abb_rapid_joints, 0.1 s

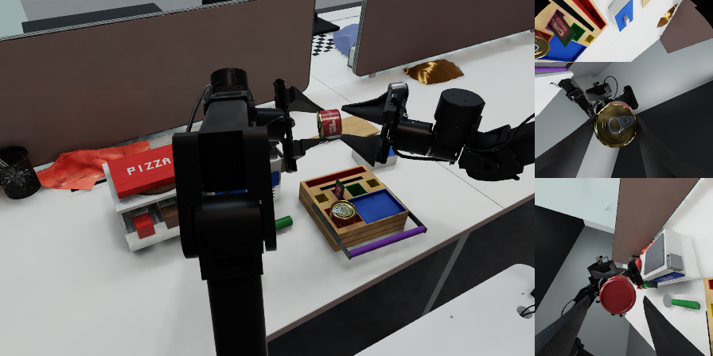R joints 30 80 37 43 -10 74, 352 -51 250, 74 67 0, 17 -19 -97, 73. L joints -21 110 95 -27 68 -95, 377 -14 244, -12 -97 -23, 75 -24 62, 53. Camera -113 349 631, 68 -35 -65, -45 -89 0
T_ROB_R: MoveAbsJ [29.9,79.9,37.2,43.2,-10.3,73.7], vmax, fine, tool0;
T_ROB_R: g_MoveTo 73.1;
T_ROB_L: MoveAbsJ [-21.2,110.4,94.5,-27.4,68.5,-94.9], vmax, fine, tool0;
T_ROB_L: g_MoveTo 53.4;

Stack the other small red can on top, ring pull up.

T_ROB_R: MoveAbsJ [21.2,74.8,39.8,23.8,-18.7,65.6], vmax, fine, tool0;
T_ROB_R: g_MoveTo 73.9;
T_ROB_L: MoveAbsJ [-22.2,114.3,103.8,-49.7,63.0,-70.5], vmax, fine, tool0;
T_ROB_L: g_MoveTo 12.7;
